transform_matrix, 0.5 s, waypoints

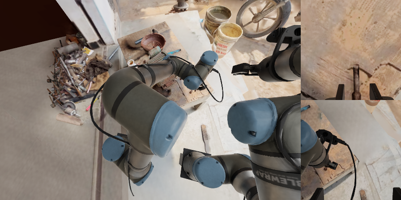R 377 -278 404, 45 0 -89, 1 -100 0, 88. L 481 -149 43, 0 0 -100, -40 -92 0, 36. Camera 52 -15 833, 34 17 -93, 22 -97 -10
right matrix: 0.894 0.007 0.447 0.377 0.008 -1.000 0.000 -0.278 0.447 0.003 -0.894 0.404; gripper: 0.088
left matrix: 0.918 -0.396 0.002 0.481 -0.396 -0.918 0.002 -0.149 0.001 -0.002 -1.000 0.043; gripper: 0.036

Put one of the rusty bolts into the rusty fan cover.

left matrix: 0.922 -0.387 -0.007 0.479 -0.387 -0.922 0.000 -0.149 -0.006 0.003 -1.000 0.015; gripper: 0.000
